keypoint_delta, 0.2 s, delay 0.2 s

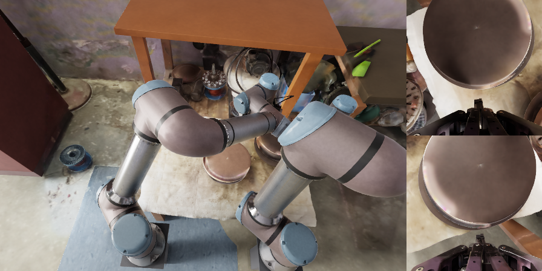R 520 877 542, -1 100 1, 39 0 92, 0. L 272 868 644, 2 100 0, -40 1 -92, 0. Camera 951, 1 82 57, 100 -2 0

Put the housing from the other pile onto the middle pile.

R487509505500501500500501500 L511509495497499495501499504
